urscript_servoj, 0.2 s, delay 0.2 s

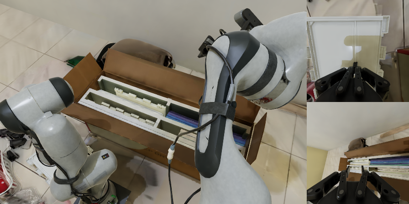R joints 0 -33 5 -103 34 99 12, 421 -42 795, 40 53 -75, 3 -82 -57, 45. L joints 60 15 6 -164 -24 178 11, 101 548 73, -1 0 -100, 98 -20 -1, 3. Camera -109 -115 1282, 52 25 -82, 44 -90 0
servoj([-0.0062, -0.5673, 0.0829, -1.8034, 0.5914, 1.7348, 0.2132]) # right
rq_move(128) # right
servoj([1.0413, 0.2662, 0.1065, -2.8561, -0.4154, 3.1006, 0.1871]) # left
rq_move(246) # left

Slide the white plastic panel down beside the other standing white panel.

rq_move(127) # right
servoj([0.8925, -0.2400, 0.5622, -2.9082, 0.3047, 2.6761, -0.2022]) # left
rq_move(254) # left
